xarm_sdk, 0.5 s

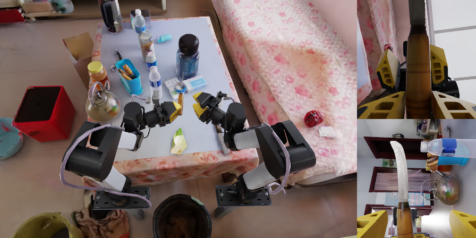R 334 -56 236, 68 73 -3, 2 -6 -100, 60. L 289 18 247, 39 -92 0, -10 -5 99, 23. Camera -166 39 907, 53 -3 -85, -2 -100 2
right.set_servo_cartesian([334.2, -56.5, 235.9, -91.8, -3.1, -43.0])
right.set_gripper_position(538)
left.set_servo_cartesian([289.1, 17.6, 246.9, 90.2, -6.5, 22.8])
left.set_gripper_position(208)

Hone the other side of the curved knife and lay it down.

right.set_servo_cartesian([341.1, -54.7, 248.4, -89.0, -1.3, -43.2])
right.set_gripper_position(546)
left.set_servo_cartesian([297.5, 10.6, 247.0, 89.3, -1.3, 28.3])
left.set_gripper_position(0)
